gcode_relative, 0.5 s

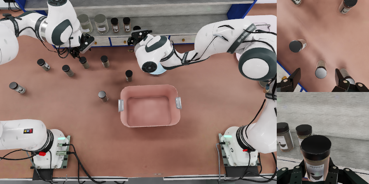R 600 32 186, 88 17 -44, 19 -98 1, 44. L 454 325 214, -2 1 -100, -77 63 2, 72. Camera -88 27 1045, 35 0 -94, -1 -100 -1

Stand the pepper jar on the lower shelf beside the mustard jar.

T1 G91 G1 X49.4 Y-6.2 Z-4.4 A-0.2 B0.3 C-1.3 S4.0
T2 G91 G1 X-5.4 Y38.8 Z-17.5 A-0.2 B-0.3 C16.1 S71.8
